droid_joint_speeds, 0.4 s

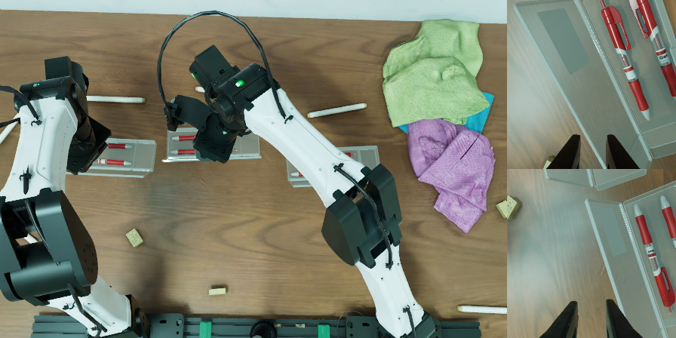R joints 41 133 124 -70 -24 -29, 335 126 142, -12 43 -90, 94 -25 -25, 17. L joints 12 105 81 -66 -10 -46, 321 357 119, -4 19 -98, 87 -48 -13, 17. Camera 37 40 930, 32 -2 -95, 1 -100 2

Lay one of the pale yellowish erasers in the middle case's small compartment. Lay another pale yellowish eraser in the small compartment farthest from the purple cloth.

[0.38, -0.12, -0.22, -0.65, 0.06, 1.65, 0.83, 0.10, -0.65, -0.69, 0.14, 0.38, 1.89, 0.83]
